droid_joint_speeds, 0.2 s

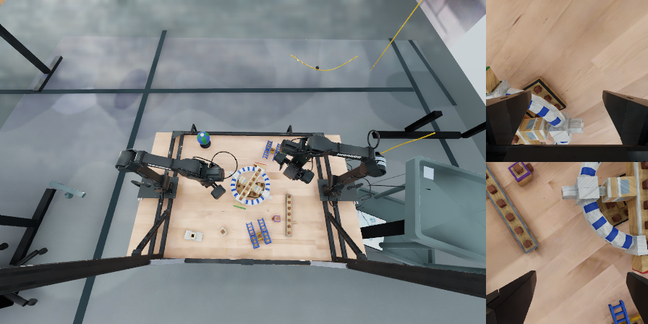R joints -12 81 78 -75 -11 -64, 28 -185 214, -16 24 -96, 61 79 10, 70. L joints -3 81 61 -56 -3 -46, -11 173 134, 4 -22 -97, 73 67 -12, 80. Camera -290 22 1046, 41 1 -91, 2 -100 0

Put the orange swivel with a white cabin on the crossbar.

[0.43, -0.24, -0.29, 0.45, -0.04, 0.74, 0.14, 0.21, -0.58, -0.68, 0.24, 0.17, 0.44, 0.01]
